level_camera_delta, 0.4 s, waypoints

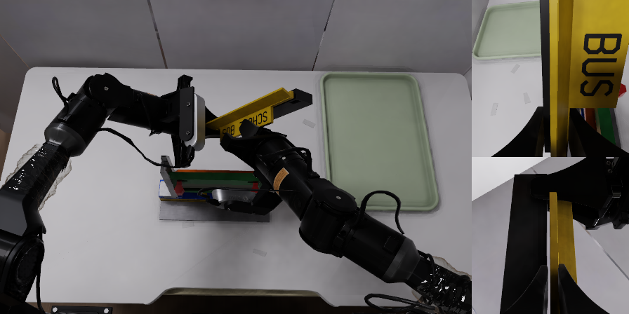R 24 591 284, -43 48 77, -79 -61 -6, 6. L -28 668 323, 79 61 7, 0 12 -99, 16. Camera 929, 1 93 37, 100 -1 0

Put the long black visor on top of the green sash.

R489488499501499500494 L501501497499501500484
